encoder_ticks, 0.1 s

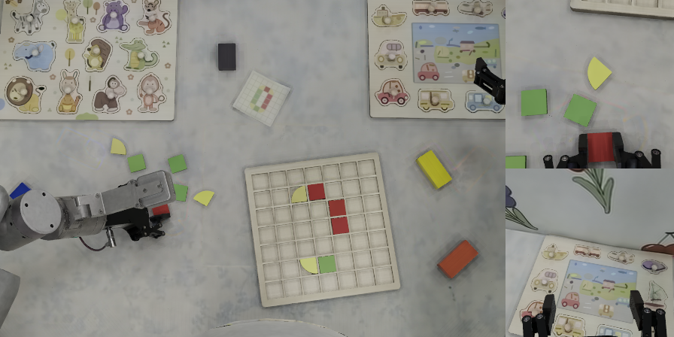R joints -5 12 25 -118 -14 53 54, 463 -322 202, 80 23 -55, 27 -96 -1, 71. L joints 22 42 8 -113 9 25 -58, 267 175 19, 19 -54 -82, -94 -33 0, 23. Camera 146 19 1019, 19 1 -98, 4 -100 0
1996,2188,2337,706,1889,2655,2659,71,2294,2524,2136,759,2154,2335,1390,23

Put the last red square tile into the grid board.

1996,2188,2337,706,1889,2655,2659,71,2298,2532,2127,714,2149,2372,1378,19
